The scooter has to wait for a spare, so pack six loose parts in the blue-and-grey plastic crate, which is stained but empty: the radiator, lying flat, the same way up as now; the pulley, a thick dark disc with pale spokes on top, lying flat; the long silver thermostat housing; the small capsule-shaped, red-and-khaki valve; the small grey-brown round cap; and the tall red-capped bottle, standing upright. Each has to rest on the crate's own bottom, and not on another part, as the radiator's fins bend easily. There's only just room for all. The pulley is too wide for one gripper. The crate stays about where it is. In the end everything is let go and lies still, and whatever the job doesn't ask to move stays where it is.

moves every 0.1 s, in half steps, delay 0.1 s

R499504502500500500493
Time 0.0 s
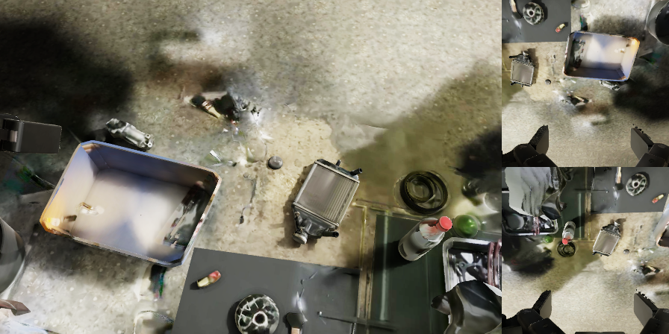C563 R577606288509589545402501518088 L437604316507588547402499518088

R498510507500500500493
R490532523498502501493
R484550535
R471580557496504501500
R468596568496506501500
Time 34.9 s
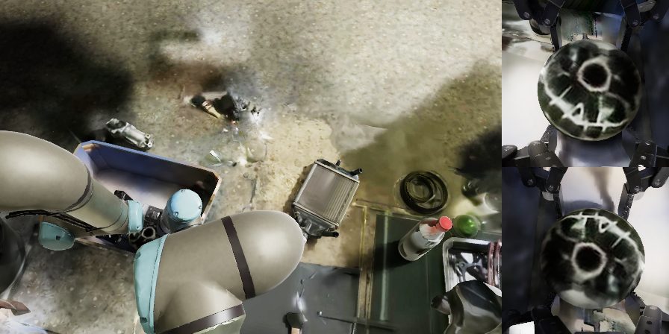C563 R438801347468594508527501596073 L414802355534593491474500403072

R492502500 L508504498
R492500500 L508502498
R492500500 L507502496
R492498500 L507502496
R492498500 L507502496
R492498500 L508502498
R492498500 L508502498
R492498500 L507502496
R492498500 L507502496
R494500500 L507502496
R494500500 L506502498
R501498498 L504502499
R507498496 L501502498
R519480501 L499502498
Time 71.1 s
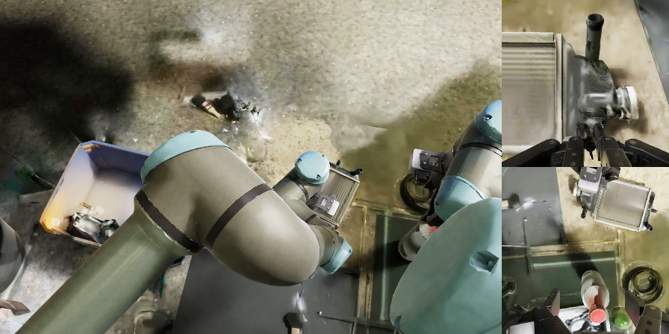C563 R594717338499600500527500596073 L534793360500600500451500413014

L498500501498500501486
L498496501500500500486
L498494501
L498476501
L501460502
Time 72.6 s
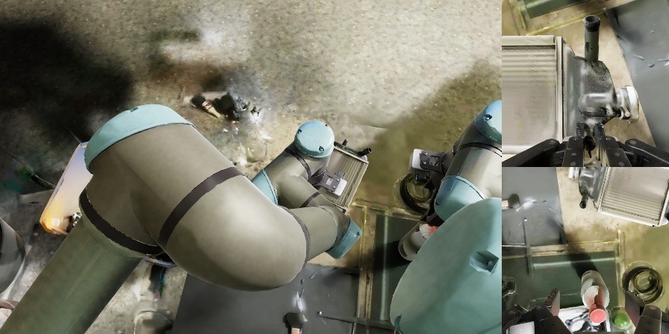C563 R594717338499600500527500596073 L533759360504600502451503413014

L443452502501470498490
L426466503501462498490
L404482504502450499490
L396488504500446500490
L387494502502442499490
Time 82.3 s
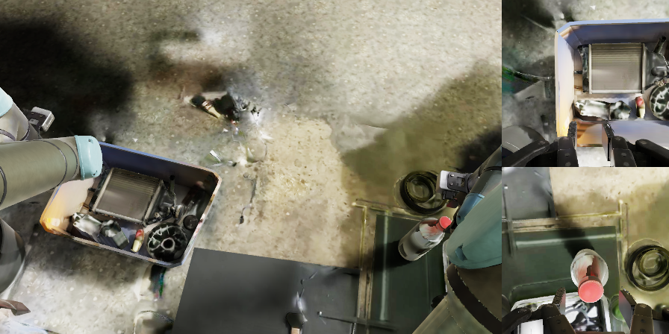C563 R615740337499600500527500596061 L384732363497600504596504471030

R500536500
R500532500
R500524500
R500520500
R500512500
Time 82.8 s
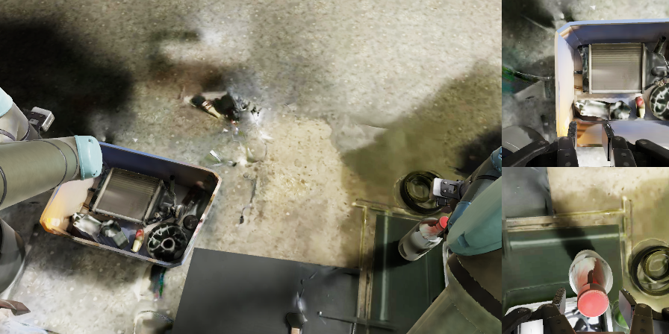C563 R614748337499600500527500596061 L384732363497600504596504471030

R501508502
hold
hold
hold
hold
R500500500499500498460
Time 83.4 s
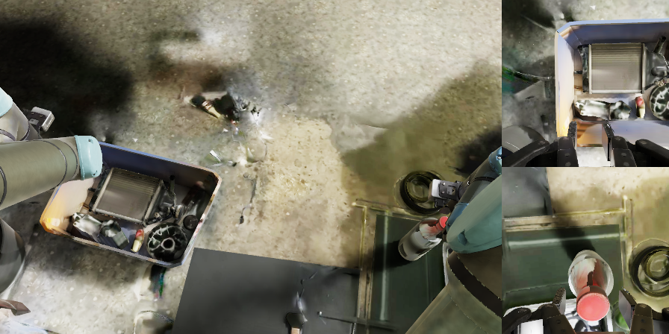C563 R614749338499600500527500596061 L384732363497600504596504471030

R500498500499500498460
R500498500500500500460
R499500498500500500460
R499500498500500500466
R502498499500500500466
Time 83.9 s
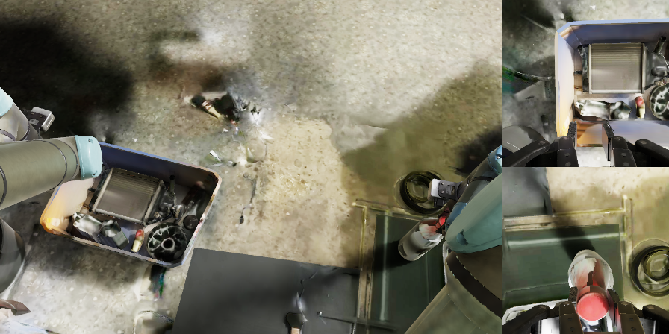C563 R614749338500600500527500596034 L384732363497600504596504471030

R500496500500500500466
R500492500
R500476500
R500460500
R500436500
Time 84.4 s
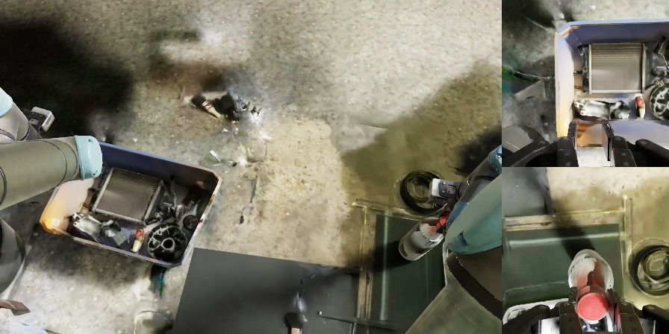C563 R614747338500600500527500596034 L384732363497600504596504471030

R500424500
R500410500
R500408500
R500406500
R501406502
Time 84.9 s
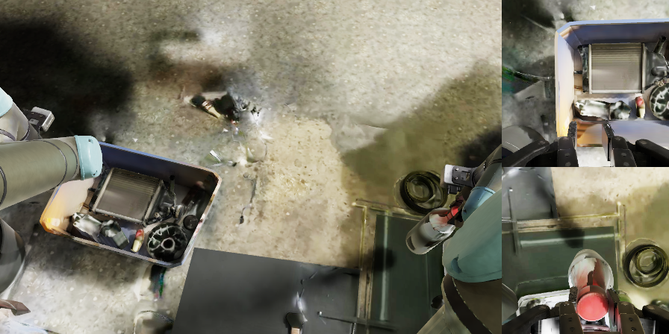C563 R614730337500600499527501596034 L384732363497600504596504471030

R497410505
R491414504
R469430508
R452444513
R423468522
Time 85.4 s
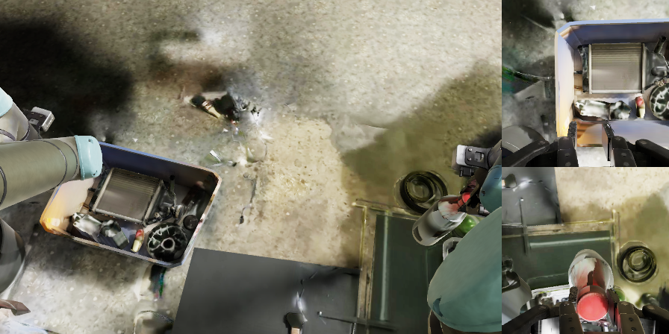C563 R611712338500600499527500596034 L384732363497600504596504471030

R409482524
R393492526
R393494526
R389496527
R392496528
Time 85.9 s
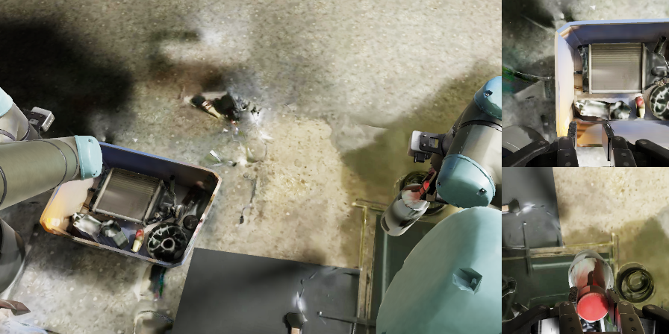C563 R590709344500600499527501596034 L384732363497600504596504471030

R389496527
R389496527
R389496527
R392496528
R392498528
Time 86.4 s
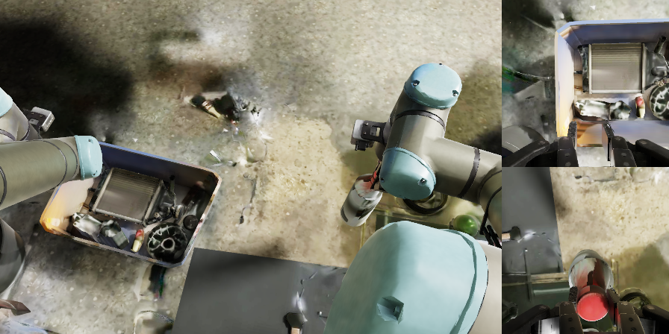C563 R567709349500600500527500596034 L384732363497600504596504471030

R390500529
R389500527
R389500527
R391500526
R389500527
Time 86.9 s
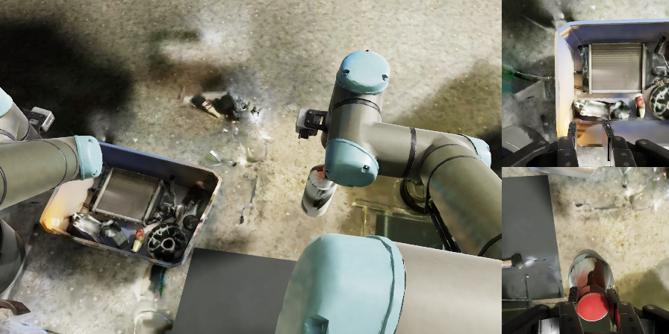C563 R540709356500600500527500596034 L384732363497600504596504471030

R389500527
R389498527
R391500526
R391500526
R389500527
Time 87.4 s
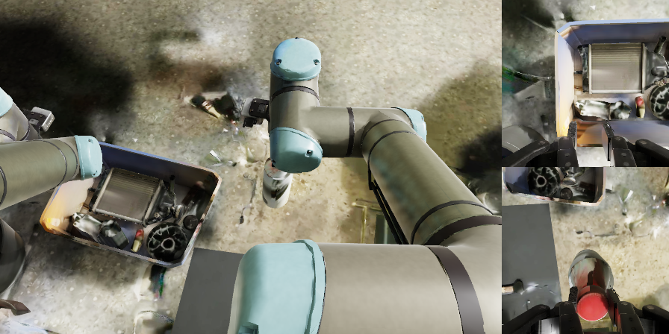C563 R515709362500600500527500596034 L384732363497600504596504471030

R389498527
R389500527
R391500526
R389500527
R389500527
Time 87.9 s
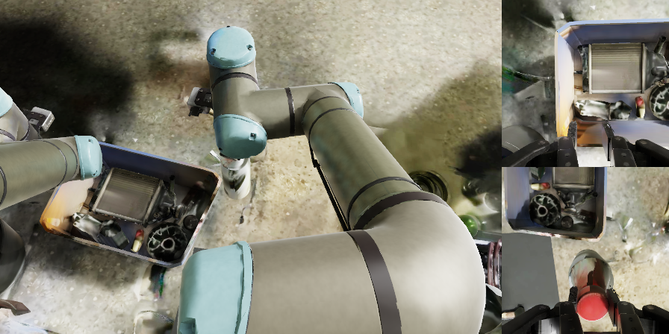C563 R493709368500600500527500596034 L384732363497600504596504471030

R391500526
R393502526
R432502516
R470502506
hold
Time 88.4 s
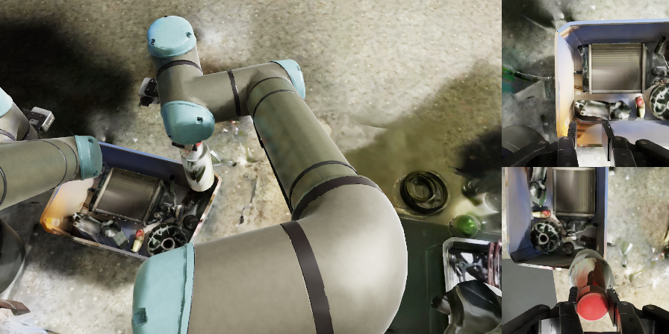C563 R469709373500600500527500596034 L384732363497600504596504471030

hold
R501496502
R501496502
R501496502
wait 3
R475506507
R448514514
R443526513
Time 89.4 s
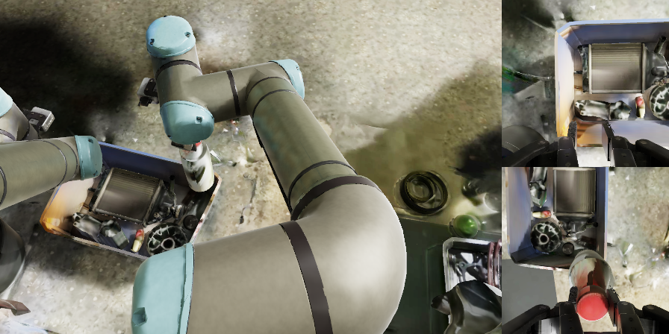C563 R467709374500600500527500596034 L384732363497600504596504471030

R460532506
R484526500
R490518501
R498512499
R499510498
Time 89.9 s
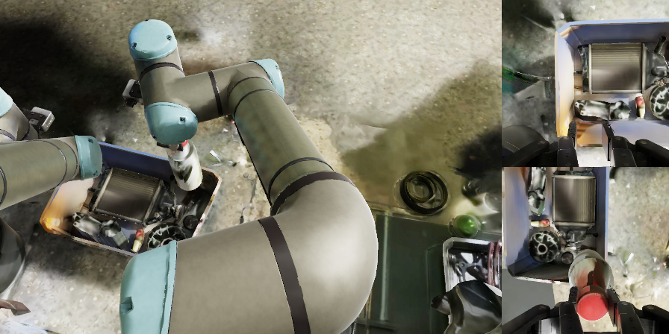C563 R461713376500600500527500596034 L384732363497600504596504471030

R499508498
R499506498
R499506498
R499504498
hold
hold
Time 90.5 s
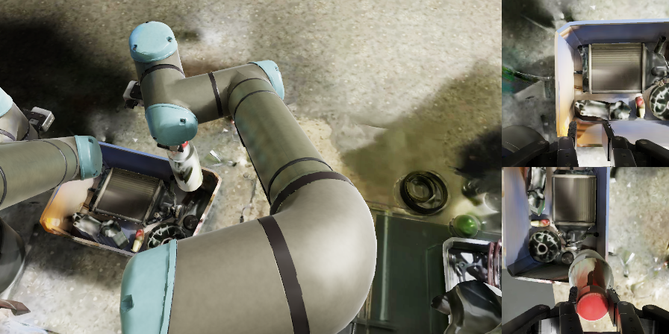C563 R461714375500600500527500596034 L384732363497600504596504471030

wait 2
R499506498
R499510498
R499530496
R501546496
R503572495
R503582495
R501586498
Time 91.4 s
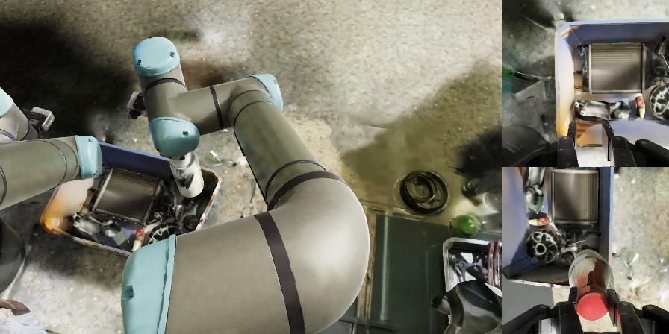C563 R461724374500600500527500596034 L384732363497600504596504471030

R502580499
R501568502
R501560502
R501546502
R501540502
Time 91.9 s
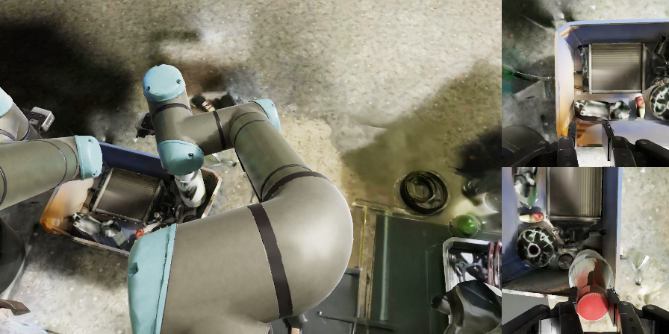C563 R461740374500600499527500596034 L384732363497600504596504471030

R501530502
R501526502
R501516502
R501512502
R501506502
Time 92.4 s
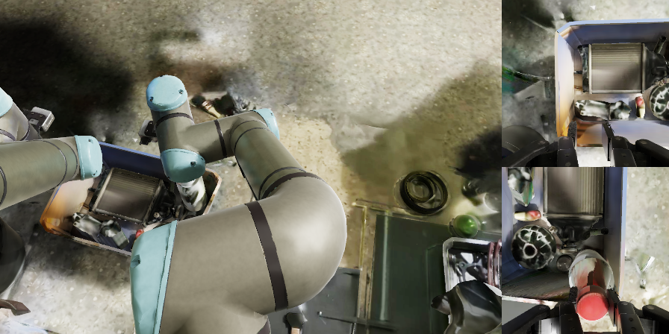C563 R461747374500600499527500596034 L384732363497600504596504471030

R501504502
hold
hold
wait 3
R501500502500502500518
R501500502500502500519
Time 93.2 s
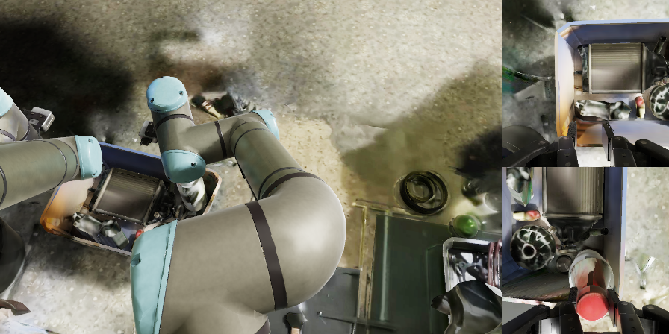C563 R461748374500600500527500596034 L384732363497600504596504471030

R500498500500500500518
R502498499500500500514
hold
hold
hold
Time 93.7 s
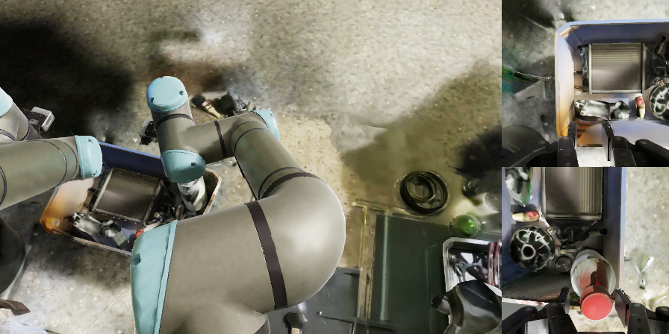C563 R461747374500600500527500596052 L384732363497600504596504471030

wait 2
R500496500
R500494500
R500482500
R500470500
R499446498
R501430498
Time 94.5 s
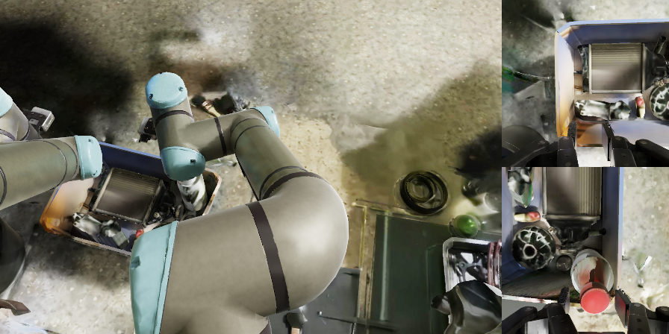C563 R461745374500600500527500596052 L384732363497600504596504471030

R506406490
R509396485
R518392475
R523398467
R526420464
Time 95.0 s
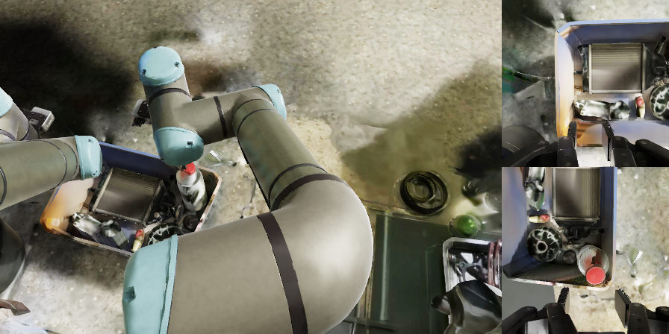C563 R463723371500600500527500596052 L384732363497600504596504471030

R523436467
R515464478
R509478485
R503494495
R501496498
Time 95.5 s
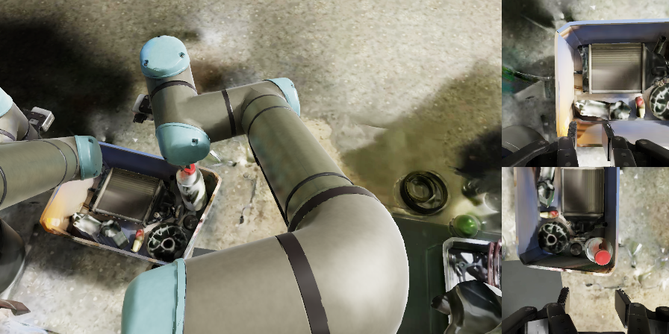C563 R467712366500600500527500596052 L384732363497600504596504471030

hold
hold
hold
hold
hold
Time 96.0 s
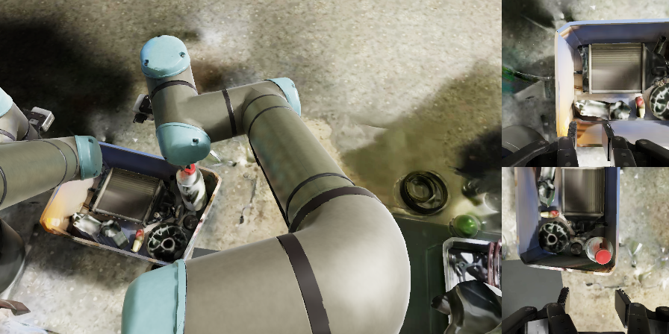C563 R467711365500600500527500596052 L384732363497600504596504471030

hold
hold
hold
hold
hold
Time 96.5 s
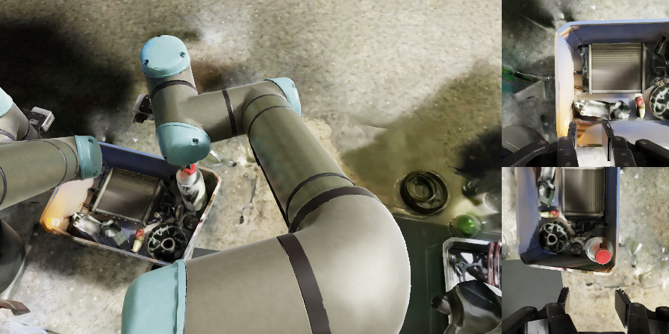C563 R467711365500600500527500596052 L384732363497600504596504471030

hold
hold
hold
hold
hold
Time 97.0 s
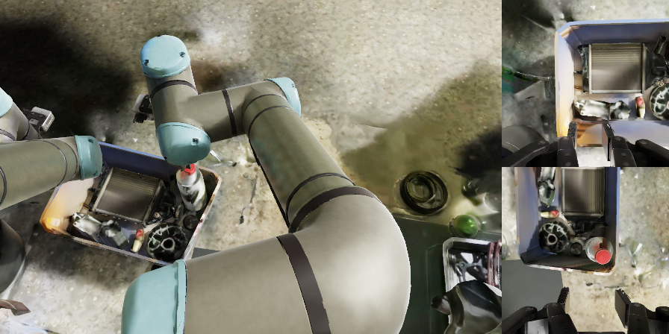C563 R467711365500600500527500596052 L384732363497600504596504471030

done
